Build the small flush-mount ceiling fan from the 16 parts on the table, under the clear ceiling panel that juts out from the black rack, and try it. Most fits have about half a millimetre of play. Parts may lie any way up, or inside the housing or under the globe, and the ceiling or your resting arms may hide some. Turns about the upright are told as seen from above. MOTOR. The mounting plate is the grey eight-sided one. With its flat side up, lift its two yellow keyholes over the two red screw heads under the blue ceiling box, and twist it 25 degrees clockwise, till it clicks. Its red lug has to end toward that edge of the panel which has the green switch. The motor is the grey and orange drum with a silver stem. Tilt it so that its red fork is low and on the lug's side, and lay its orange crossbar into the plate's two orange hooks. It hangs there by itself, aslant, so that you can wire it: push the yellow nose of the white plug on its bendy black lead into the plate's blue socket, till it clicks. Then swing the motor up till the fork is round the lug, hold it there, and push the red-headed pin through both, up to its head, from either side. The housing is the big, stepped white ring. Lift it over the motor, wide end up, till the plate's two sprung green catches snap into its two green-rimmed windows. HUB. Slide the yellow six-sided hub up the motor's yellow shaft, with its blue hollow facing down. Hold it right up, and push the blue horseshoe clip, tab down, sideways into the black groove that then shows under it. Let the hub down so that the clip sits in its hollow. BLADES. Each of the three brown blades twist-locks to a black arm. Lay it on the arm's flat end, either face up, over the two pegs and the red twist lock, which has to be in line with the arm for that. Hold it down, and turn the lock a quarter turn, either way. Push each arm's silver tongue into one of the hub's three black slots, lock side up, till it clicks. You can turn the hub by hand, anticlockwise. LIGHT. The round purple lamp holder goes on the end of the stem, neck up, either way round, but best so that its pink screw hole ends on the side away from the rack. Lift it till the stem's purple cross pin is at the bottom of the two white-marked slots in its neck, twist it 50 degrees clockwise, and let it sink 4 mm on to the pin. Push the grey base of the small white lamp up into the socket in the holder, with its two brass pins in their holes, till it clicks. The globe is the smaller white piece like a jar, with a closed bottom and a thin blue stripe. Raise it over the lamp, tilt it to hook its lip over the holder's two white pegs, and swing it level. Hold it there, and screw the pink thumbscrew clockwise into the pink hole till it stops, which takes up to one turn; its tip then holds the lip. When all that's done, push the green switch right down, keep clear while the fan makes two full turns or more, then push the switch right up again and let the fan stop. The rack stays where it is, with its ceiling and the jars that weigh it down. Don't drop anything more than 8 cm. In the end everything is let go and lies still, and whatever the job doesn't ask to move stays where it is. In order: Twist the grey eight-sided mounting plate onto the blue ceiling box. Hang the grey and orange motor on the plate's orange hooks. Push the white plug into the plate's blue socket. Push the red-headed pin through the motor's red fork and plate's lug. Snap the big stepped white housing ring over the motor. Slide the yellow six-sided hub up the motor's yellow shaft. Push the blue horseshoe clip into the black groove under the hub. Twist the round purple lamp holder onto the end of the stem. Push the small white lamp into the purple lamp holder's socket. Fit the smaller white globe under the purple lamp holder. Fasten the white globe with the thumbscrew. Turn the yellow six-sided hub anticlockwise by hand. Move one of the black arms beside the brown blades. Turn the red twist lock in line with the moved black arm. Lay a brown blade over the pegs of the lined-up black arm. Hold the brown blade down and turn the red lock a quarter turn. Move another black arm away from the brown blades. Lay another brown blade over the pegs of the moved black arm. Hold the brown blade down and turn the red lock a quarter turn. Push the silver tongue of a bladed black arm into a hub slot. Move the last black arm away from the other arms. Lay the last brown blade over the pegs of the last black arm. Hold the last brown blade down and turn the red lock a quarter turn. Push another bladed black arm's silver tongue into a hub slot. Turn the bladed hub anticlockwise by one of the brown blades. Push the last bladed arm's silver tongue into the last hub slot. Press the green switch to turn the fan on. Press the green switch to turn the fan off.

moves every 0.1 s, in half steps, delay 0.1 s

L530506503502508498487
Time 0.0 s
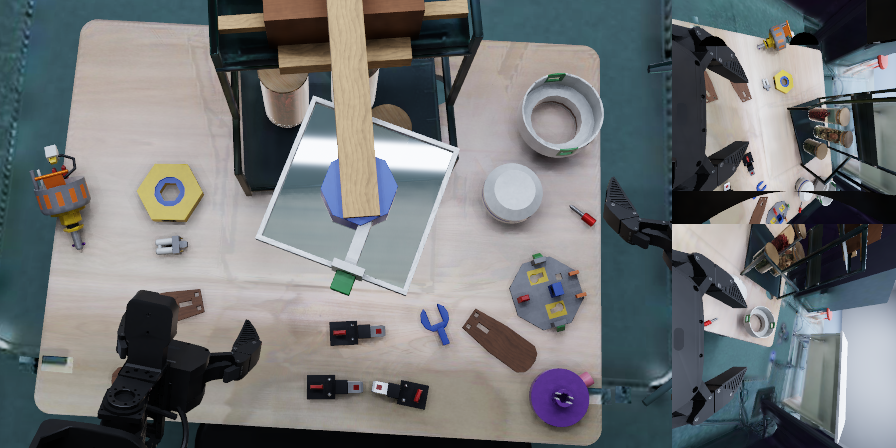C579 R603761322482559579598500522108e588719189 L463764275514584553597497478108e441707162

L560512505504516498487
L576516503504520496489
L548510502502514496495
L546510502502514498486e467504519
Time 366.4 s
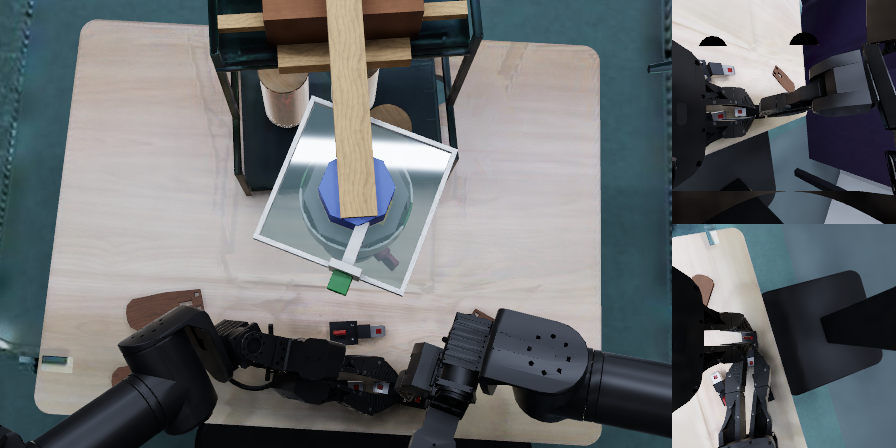C579 R532795248494599485406500534019e615699235 L524797250578560483479500402020e418715217

R500504500500500500489
R498502500500500500492
hold
hold
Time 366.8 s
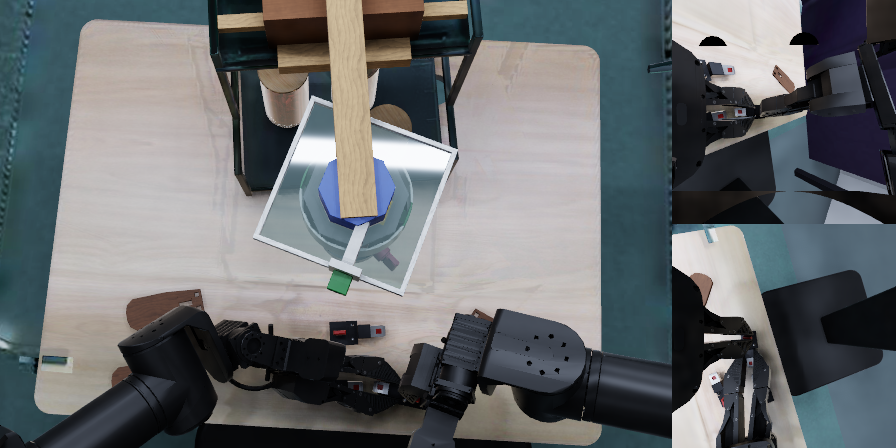C579 R532796248494599485406500534008e615700235 L524797250578560483479500402020e418715217

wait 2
R500500500498510500500
R500500500498518502500
R500500500496528502500
R502500498494536502500
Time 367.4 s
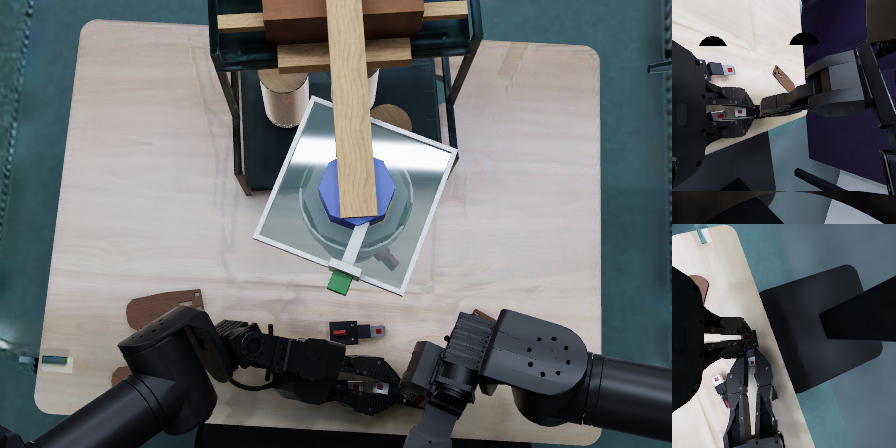C579 R532796248493598484409500542008e616700233 L524797250578560483479500402020e418715217

R500498498494538504500
R500498498496538504500
R500498498496538504500
R500500498496538504500
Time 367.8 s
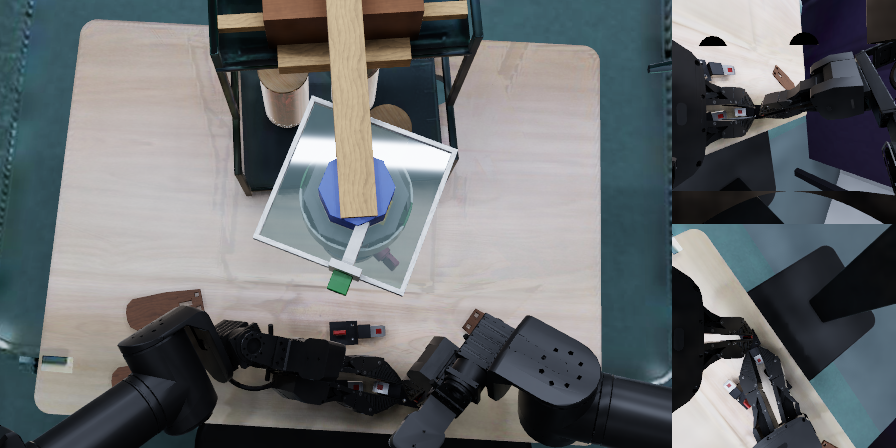C579 R532796248486598484424500565008e618701228 L524797250578560483479500402020e418715217

R500500498496538506500
R500498498496538506500
R500498500496538506500
R500498500496538506500
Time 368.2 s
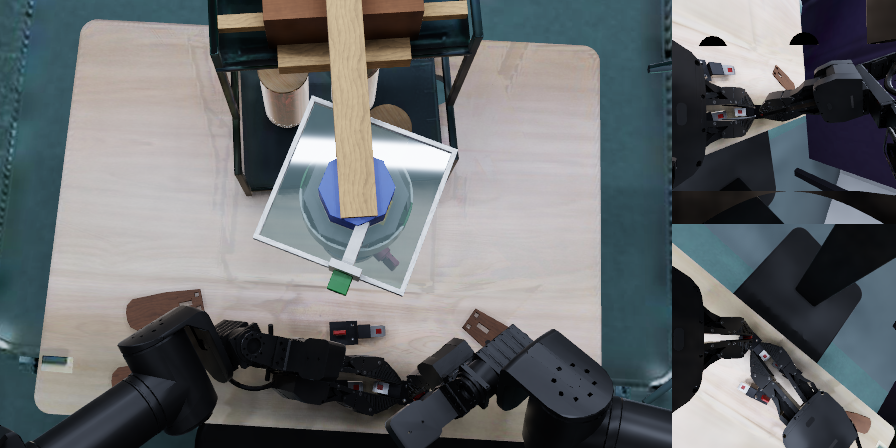C579 R532796248479597486444500583008e620702221 L524797250578560483479500402020e418715217

R500498500496538506500
R500498500498538506500
R500498500498538506500
R500498500498538506500e503504468
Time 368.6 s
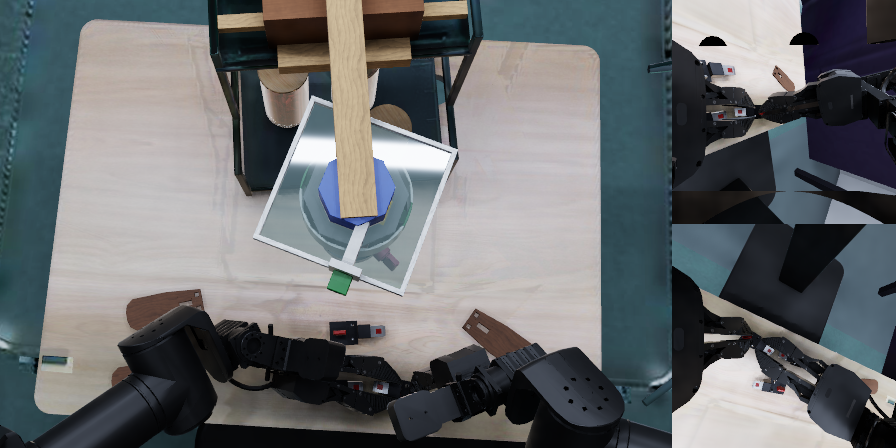C579 R532796248472595491468500595008e620704214 L524797250578560483479500402020e418715217

R500498500498538506500
R502498500500538506500
R502498500500538506500
R500498498500538506500
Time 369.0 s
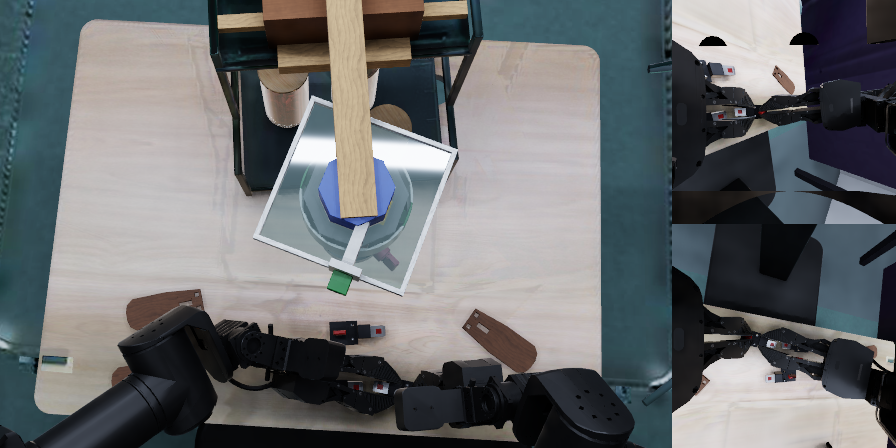C579 R532796248466594499495500600008e620705206 L524797250578560483479500402020e418715217

R500500500500540506500
R500500500500540506500
R500498500500524504500
R500498498500508502500
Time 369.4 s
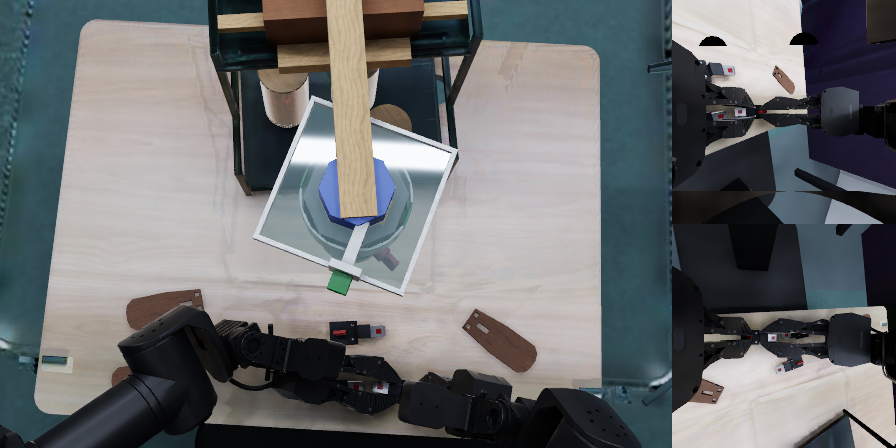C579 R532797247463593508520500598008e618706196 L524797250578560483479500402020e418715217

R500498500
hold
hold
R500498502500500500507
R500498502500500500507
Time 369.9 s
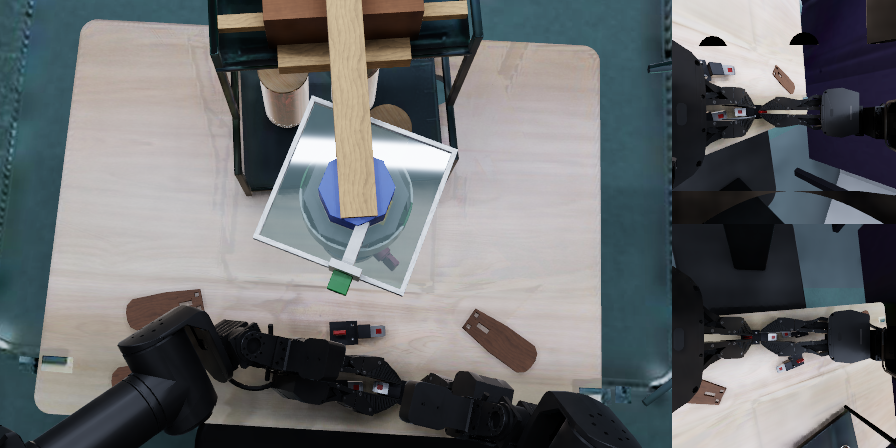C579 R532796247463592509522500597008e617707194 L524797250578560483479500402020e418715217

R502500502500500500506
hold
hold
hold
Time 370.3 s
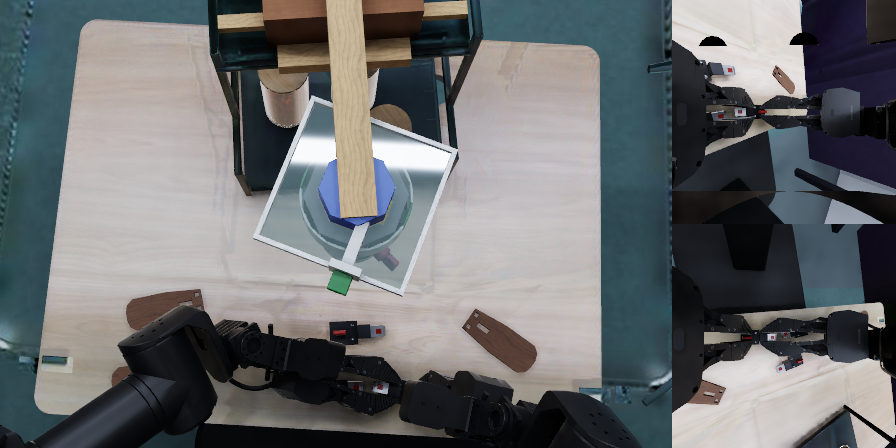C579 R532796247463592509522500597014e617706194 L524797250578560483479500402020e418715217

hold
R502490500500500498512
R504480500500500498512
R504454502500498500519
R510436500500500500513
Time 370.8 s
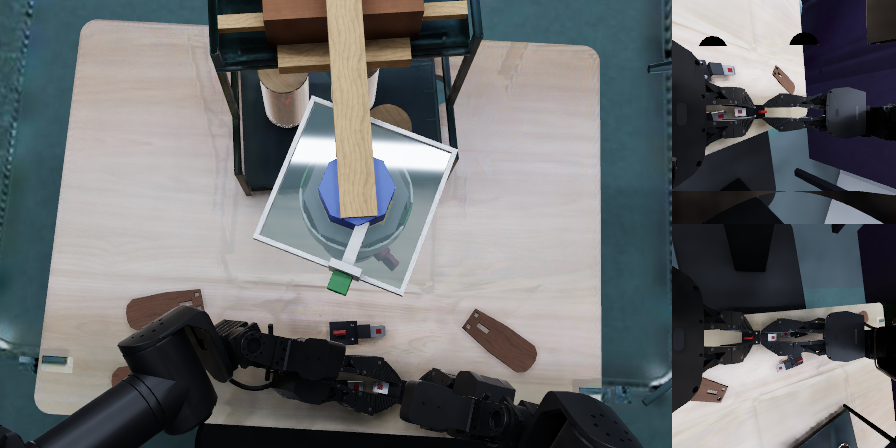C579 R533793247464593508522501597024e618706195 L524797250578560483479500402020e418715217

R504454506502500502509
R500484504
hold
hold
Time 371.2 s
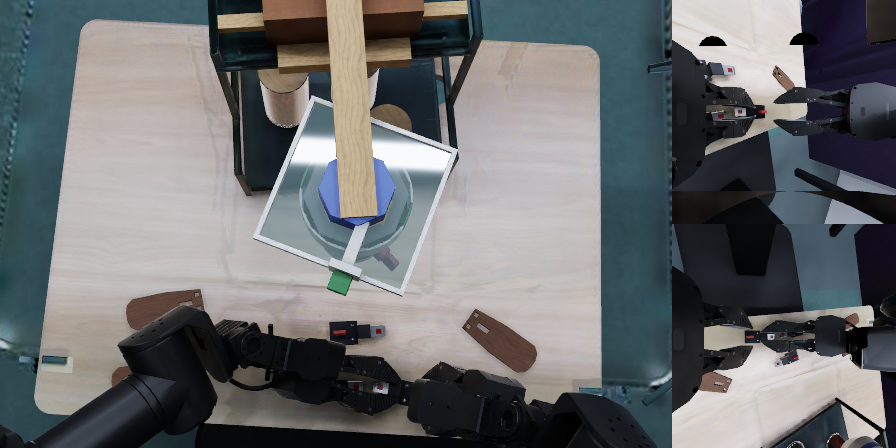C579 R533787247463592508522500598034e620704195 L524797250578560483479500402020e418715217

hold
R496516500500498498491
R494528500500494498491
R490530502500494500493
R496518504
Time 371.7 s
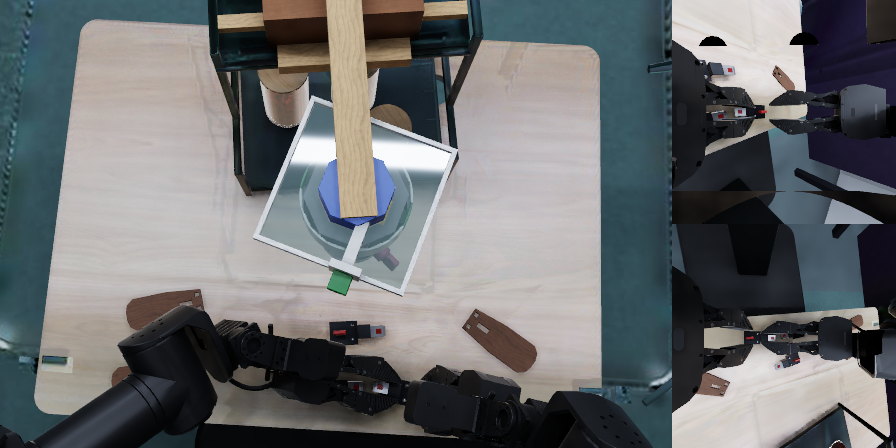C579 R533790247463593507520500598028e620705196 L524797250578560483479500402020e418715217

R496514502502498500493
R494514502502498500493
R496516502500498500495
R496514504
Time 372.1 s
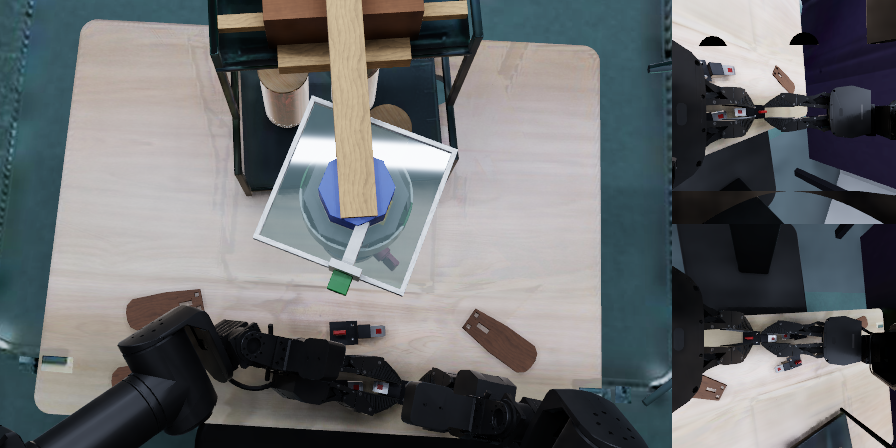C579 R533794247463593507518500598022e619706196 L524797250578560483479500402020e418715217

R496510504
R496510502500500500494
R496510502502500500494
R496508500502500500495
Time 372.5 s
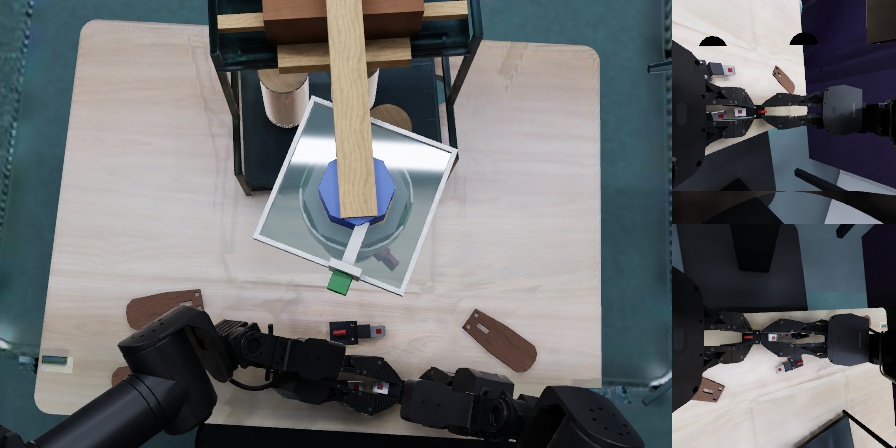C579 R533796248464593507518500598019e618706197 L524797250578560483479500402020e418715217

R496504498500500502491
R496500500500500502492
R500500502500500500494
hold
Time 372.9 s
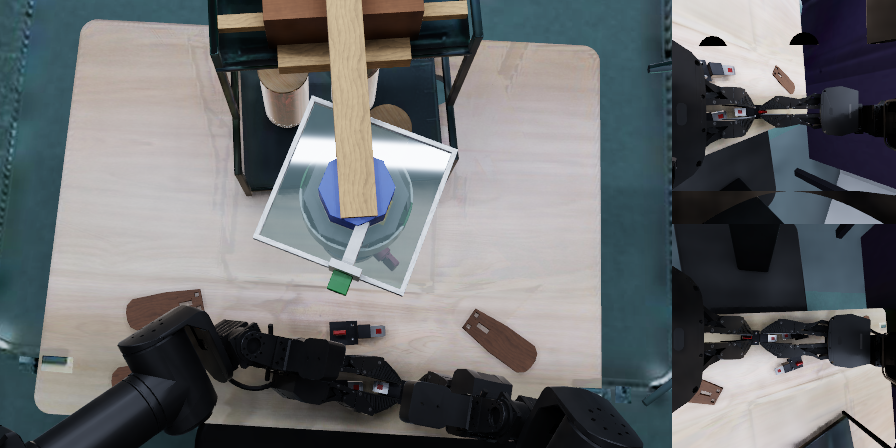C579 R532797247463593507518500598009e618706196 L524797250578560483479500402020e418715217

hold
hold
hold
R500500502500502500494
R500500502500502500494
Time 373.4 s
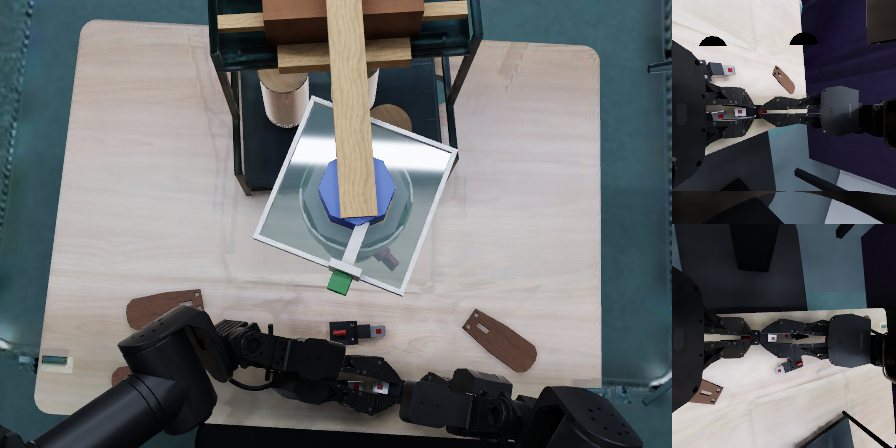C579 R532797247463593507518500598006e618706196 L524797250578560483479500402020e418715217

R500500502500504500495
R500500502500508500495
R500500502502508500495
R500500502502508500495
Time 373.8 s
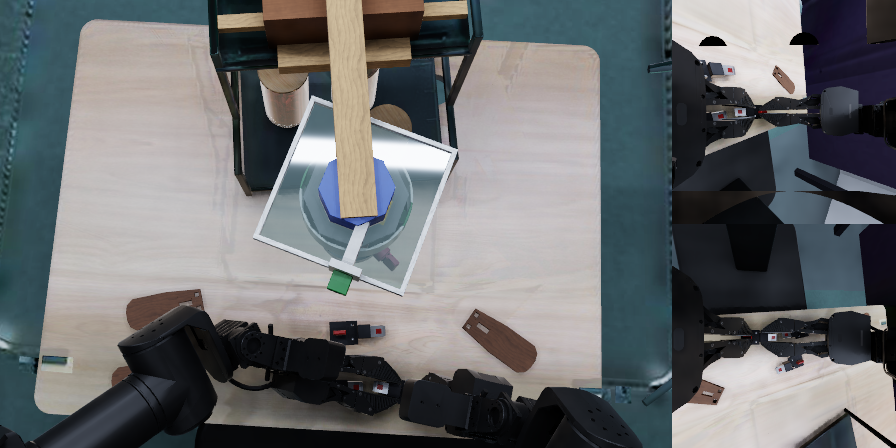C579 R532797247463593508521500598006e617707196 L524797250578560483479500402020e418715217

hold
hold
hold
hold
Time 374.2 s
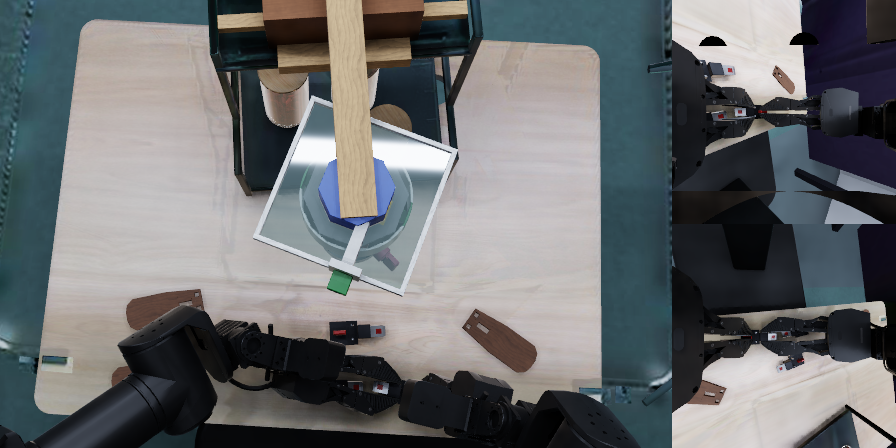C579 R532797247463593509523500597006e617707194 L524797250578560483479500402020e418715217

R500500502500500500514
R500500502500500500509
R500500500500502500507
hold
hold
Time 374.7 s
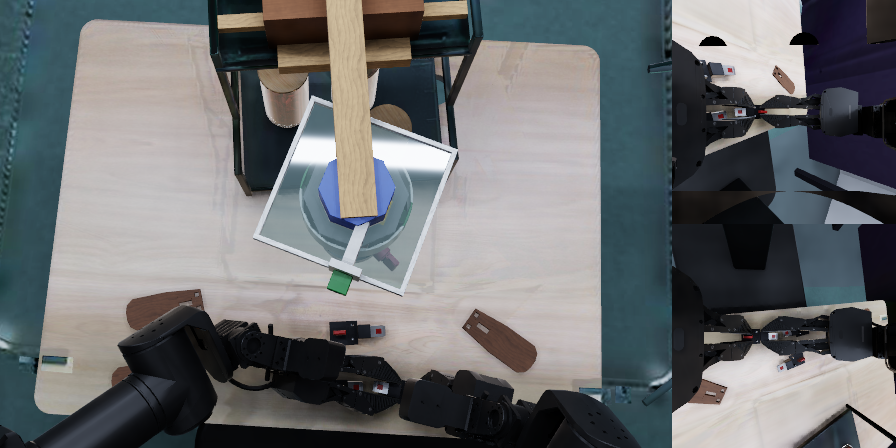C579 R532797248464593509523500597013e617707194 L524797250578560483479500402020e418715217

R496498500
R496498502
R498488500500500500512
R502478500500500500512
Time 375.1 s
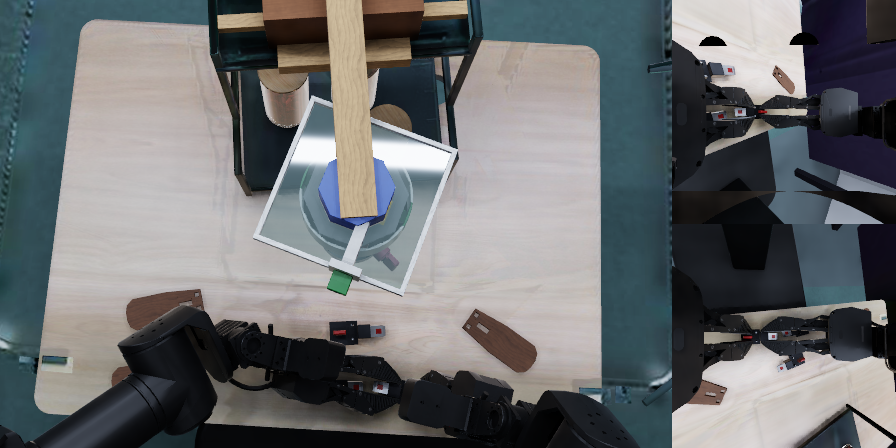C579 R532797247464593509524500597015e617707194 L524797250578560483479500402020e418715217

R506452500500498500519
R512436499500498500514
R504454506502500500509
R502484504
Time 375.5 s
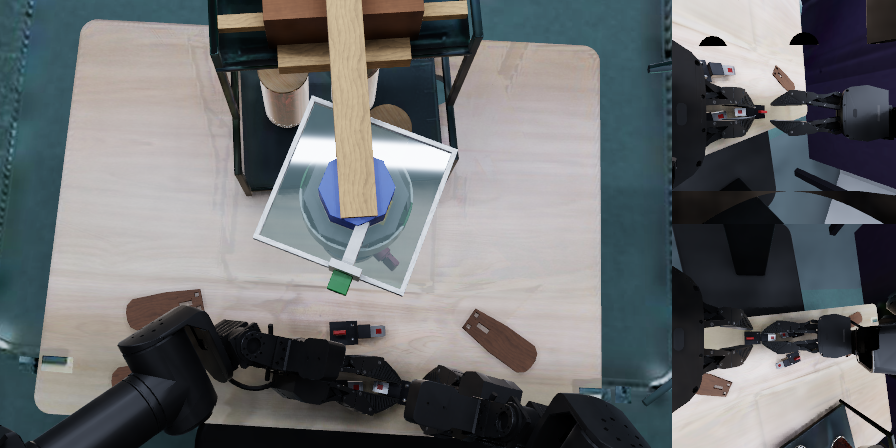C579 R533788247464593508524500597033e619705195 L524797250578560483479500402020e418715217

hold
hold
hold
R512470499502500502500 L500472500
R524440499502502504500 L500444500
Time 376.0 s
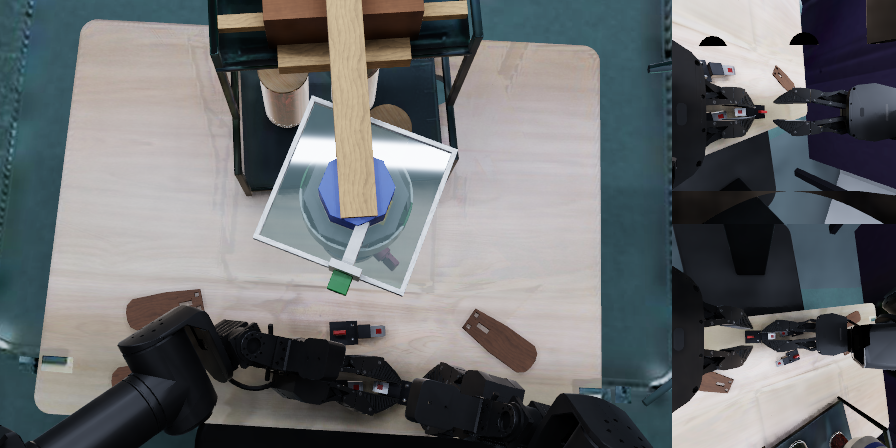C579 R534786247464593509524500597034e620704194 L524796249578561483479500402020e417714217

R542460508505508512512 L481436513498500498490
R551494516509514520512 L459446524494498498490
R558516509507514514510 L453466528
R556520506505514512514 L449478524498498498490
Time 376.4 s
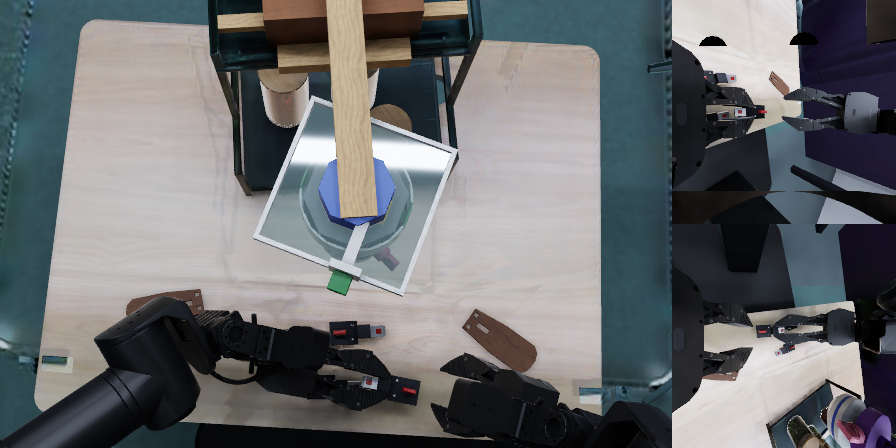C579 R540779250455588516529498596044e628695186 L519786252578560482480497402020e411710216

R551516512505514514512 L441484523496498498490
R559520511505514514509e527452477 L425492527496496500490
R542516506504510508500e520468489 L451494520
R544518506502510508509 L451500518500496502490
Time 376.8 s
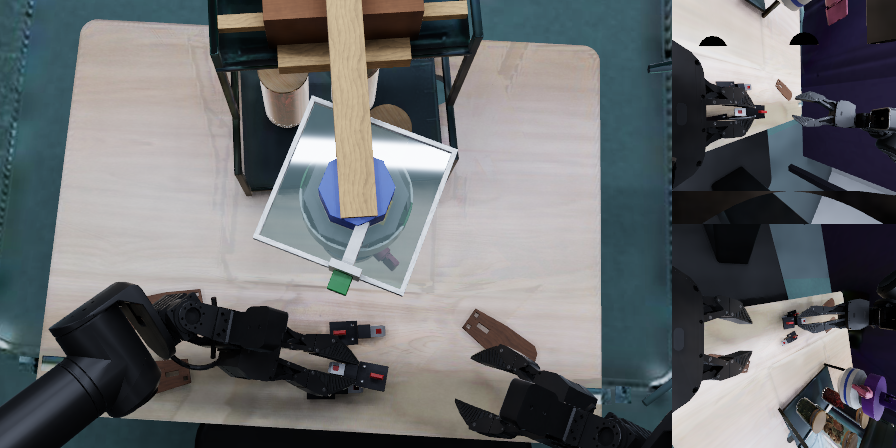C579 R548782252447581524538497592056e632686179 L507783256579558482481495402020e405705217

R540514510505512516508 L443496519498496500490
R557520516507514516507 L423500525
R540516506504510510500 L449500518
R538516508504510510500 L451504516500496500490e492492492
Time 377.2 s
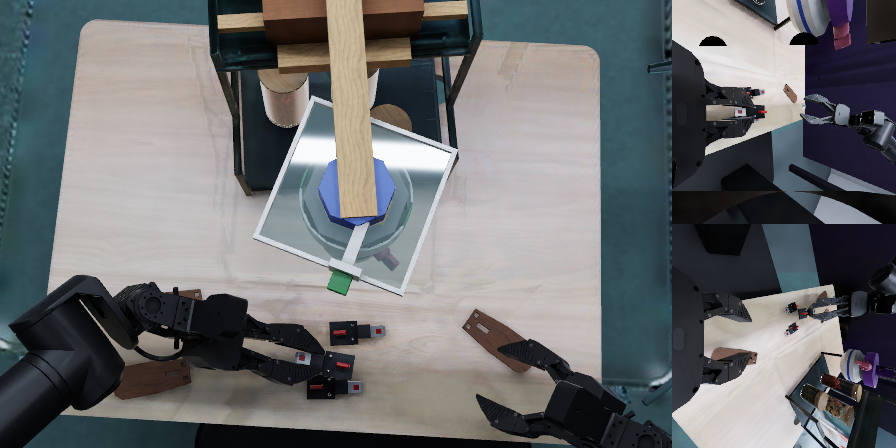C579 R555784255441574532545498589063e633683176 L496782260579558482483493402020e401701217

R539512512507512516500 L441502517500496498490e492492490
R553520514507516516500 L425506521500494500490
R536516508502510510500 L449504516
R536514510502510510500 L449508514502496500490
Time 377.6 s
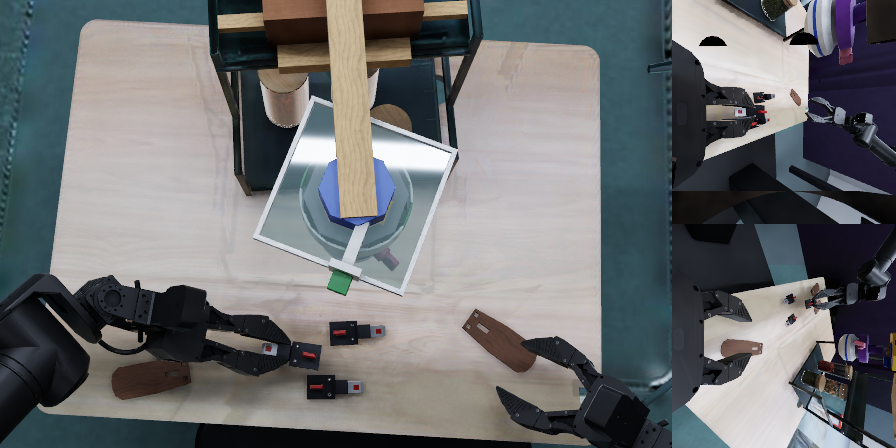C579 R563786257437567540552499585064e631684173 L485783263580558484485494401020e399699216

R541508518507512516500 L441508515504494498490
R551518518507516518500 L423516519502492502490
R537514514505510512500 L448512512
R516508507502504504500 L452516512504494502490
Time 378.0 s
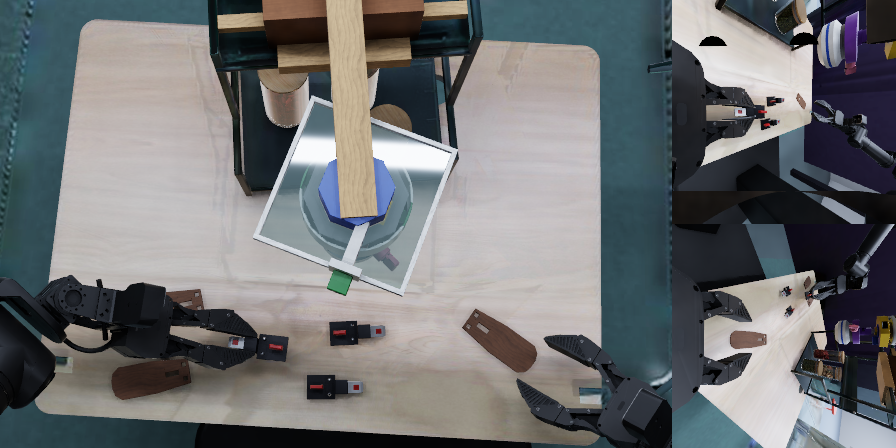C579 R570788260434558547559501581064e628688172 L473785265581558488489495401020e399698216

R502500504 L452516512506494500490
L450522510504492500490
L462516508504494498490
L472512509
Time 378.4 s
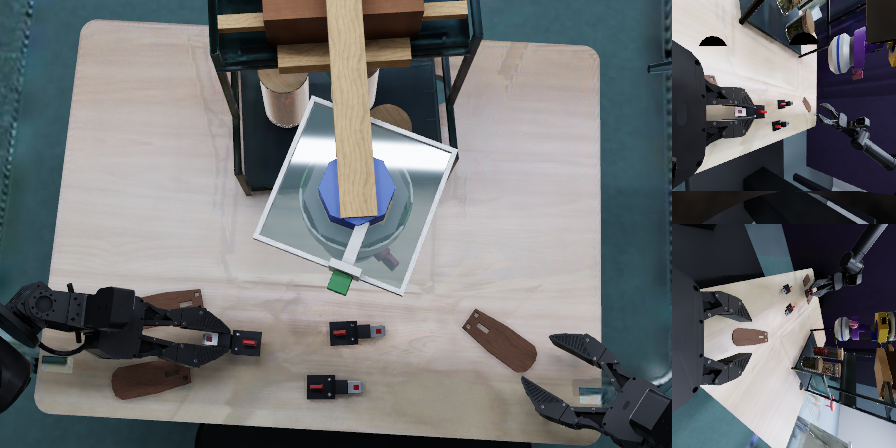C579 R571788260433557548559501580064e627689172 L464788266581558493492498400020e399699216

L484514509
L496516508
L500518504502498500490
L500514502
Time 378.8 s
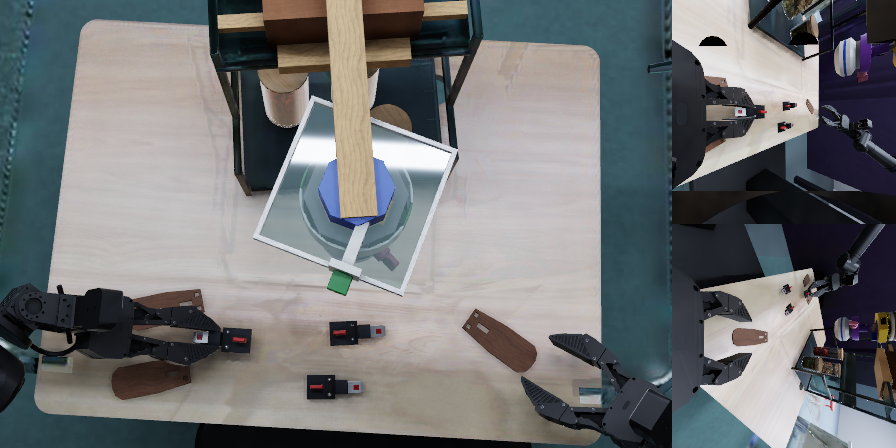C579 R571788260433557548559501580064e627689172 L462791267582558494494499400020e402702217

L498512500
L500510502
L500512500
L502510500
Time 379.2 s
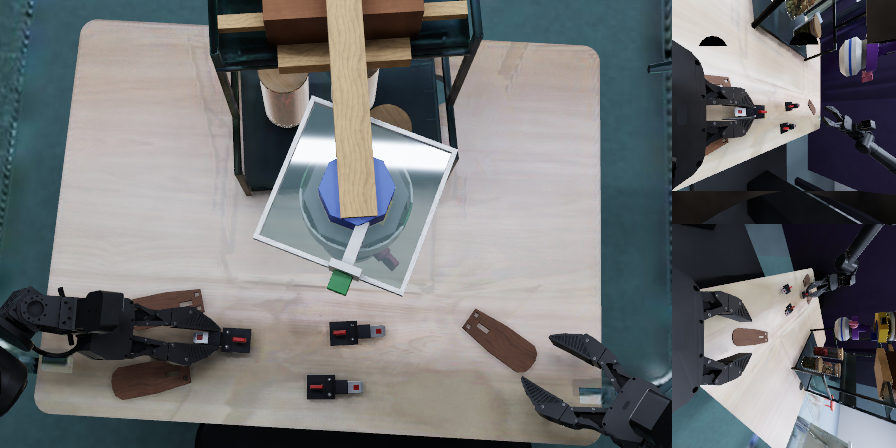C579 R571788260433557548559501580064e627689172 L461794268582558495494500400020e404704217

L500508500
L502504502
hold
hold
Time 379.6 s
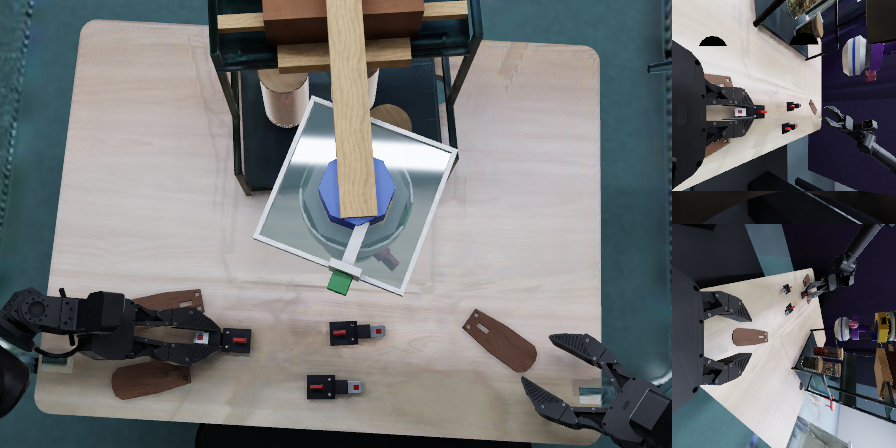C579 R571788260433557548559501580064e627689172 L461795268582558495494500400020e405705218

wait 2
L500504500
L500508500
L500508500
L500508500
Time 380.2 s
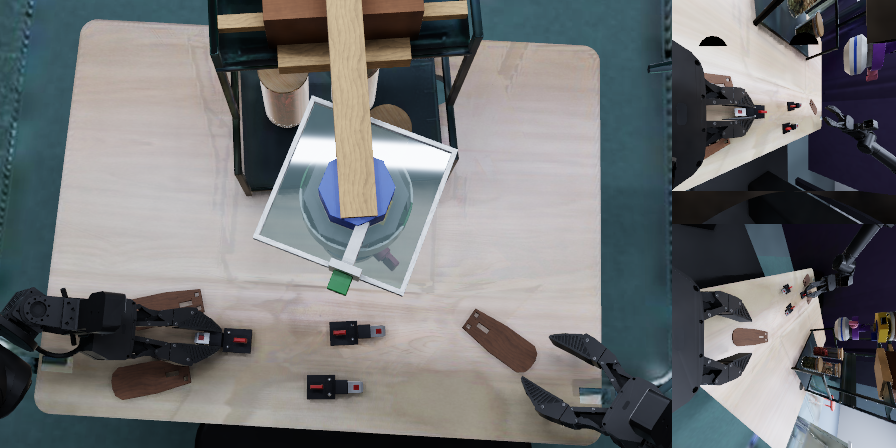C579 R571788260433557548559501580064e627689172 L461796268582557495494500400020e406706219

L500510500
L500510500
L500500500
L500500500500500500490
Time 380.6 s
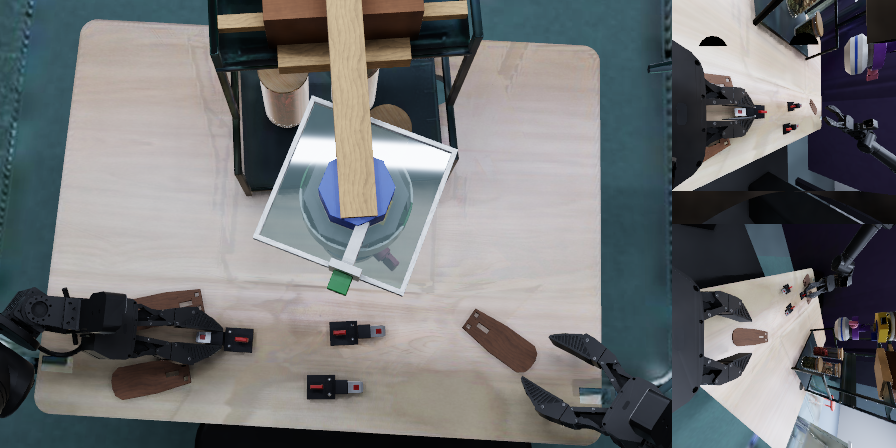C579 R571788260433557548559501580064e627689172 L462797268582557495494500400020e408707220

L500498498
hold
hold
hold
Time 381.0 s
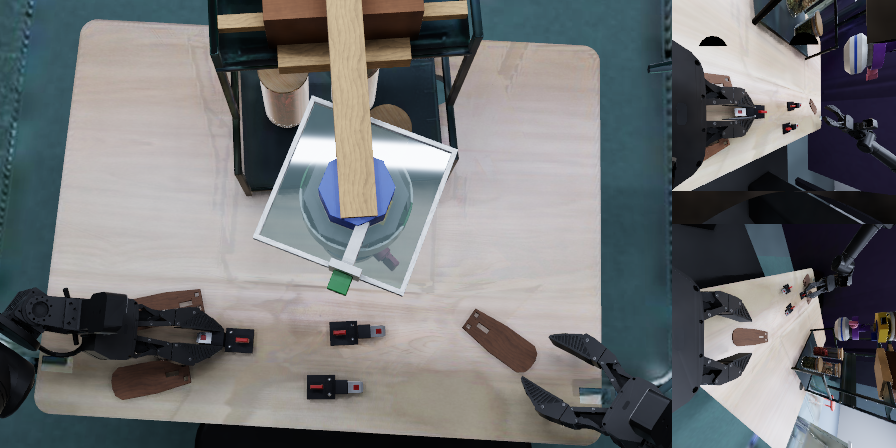C579 R571788260433557548559501580064e627689172 L462797268582557495494500400020e408707220

hold
L498500500500500500514
hold
L498498502500500500511
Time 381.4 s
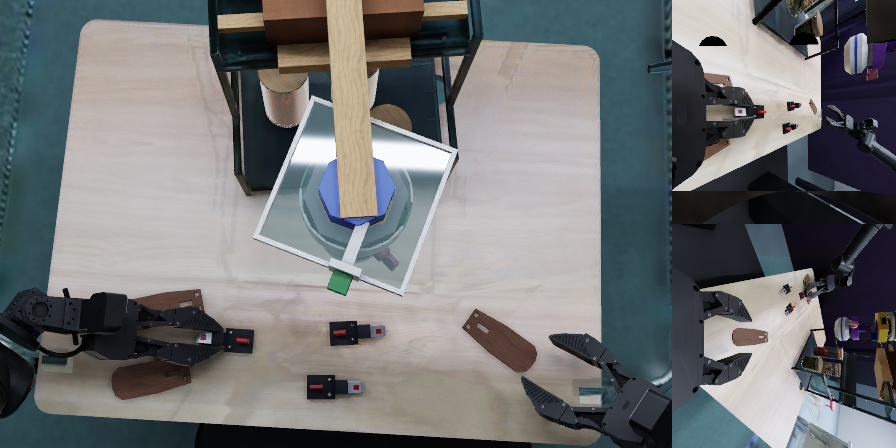C579 R571788260433557548559501580064e627689172 L462797268582557495494500400024e407707219

hold
L486486503500500500505
L476474503500500500505
L476478501
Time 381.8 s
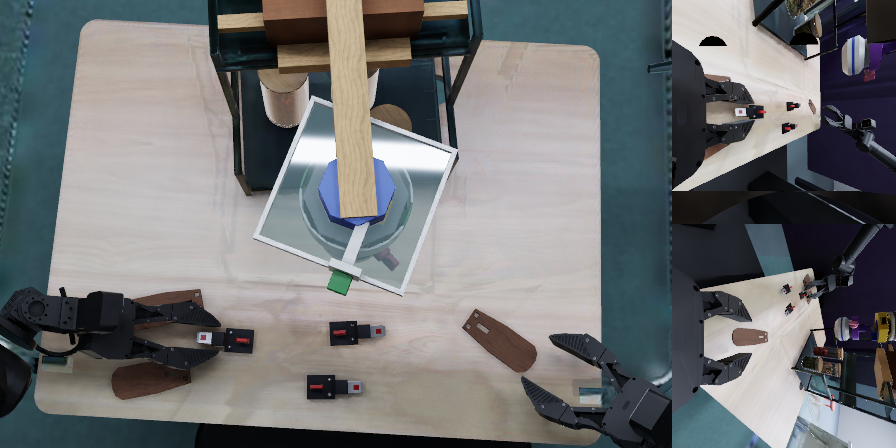C579 R571788260433557548559501580064e627689172 L460795268582557495494500400033e406706219

L484482501
L486484501
L484486503
L488488501
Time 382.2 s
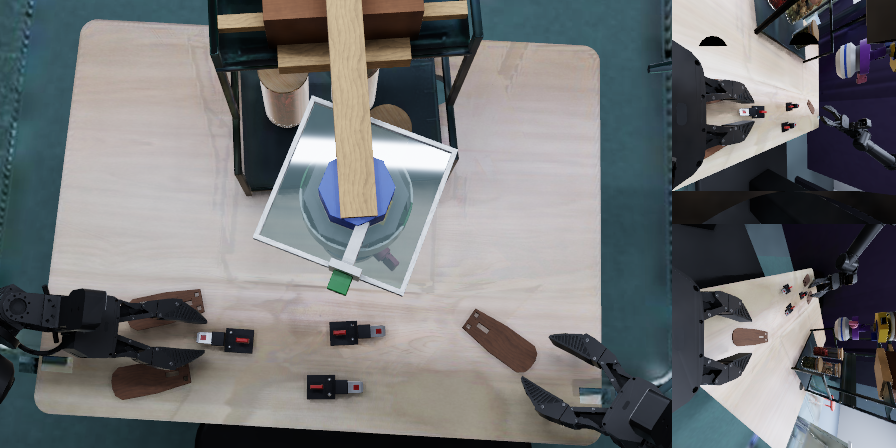C579 R571788260433557548559501580064e627689172 L457791268582557495494500400036e403703218

L490490500
L490490500
L492492502
L492492502
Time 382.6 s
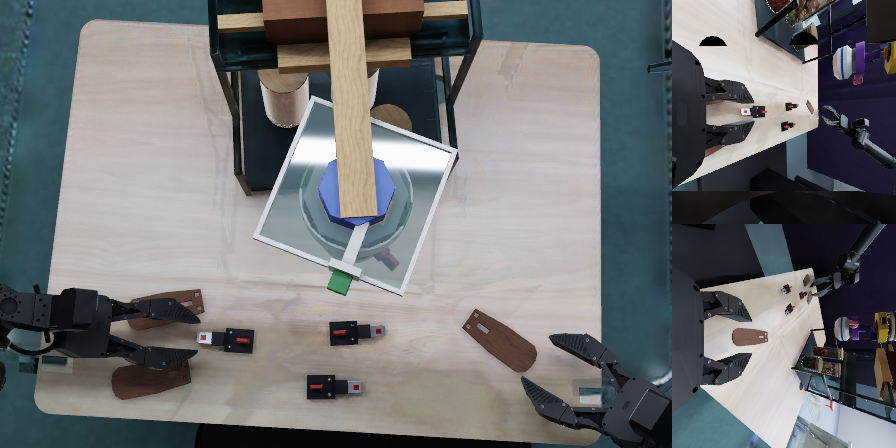C579 R571788260433557548559501580064e627689172 L455789268582557495494500400036e401701218

L492492502
L492494500
L496496500
hold
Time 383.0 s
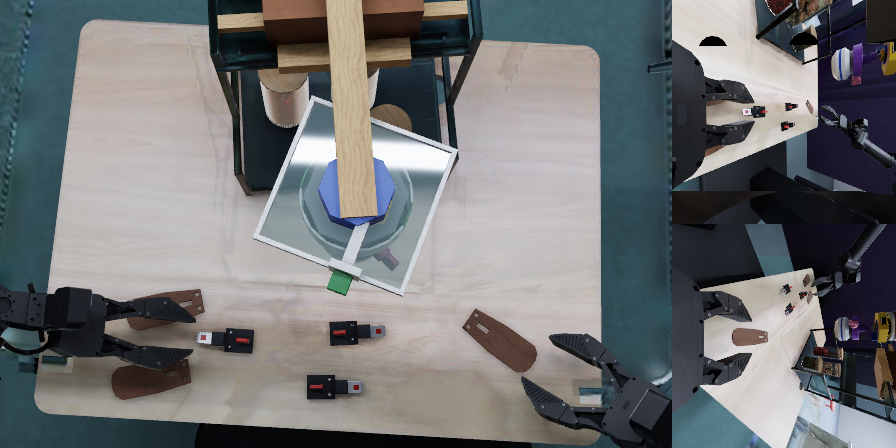C579 R571788260433557548559501580064e627689172 L454788268582557495494500400036e401700217

hold
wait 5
R488512509
R479522515
R481516513
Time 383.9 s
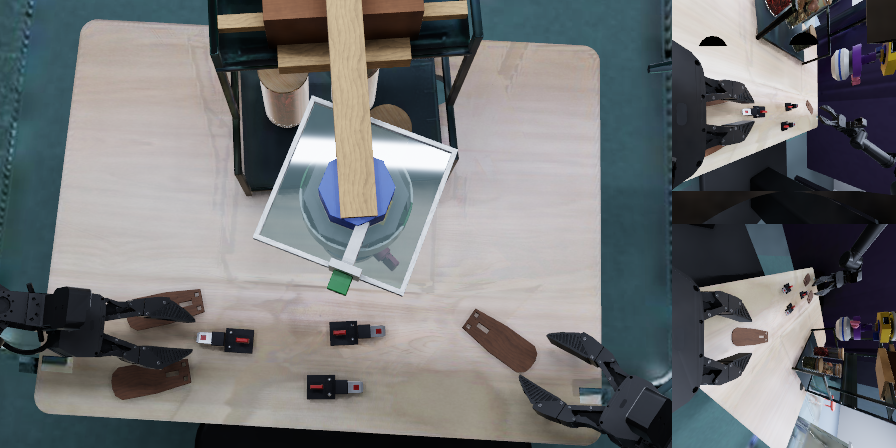C579 R570790261434557548560501580064e626691173 L453788268582557495494500400036e400700217

R484514511502500502495
R486516511502500500495
R484516509
R488510511
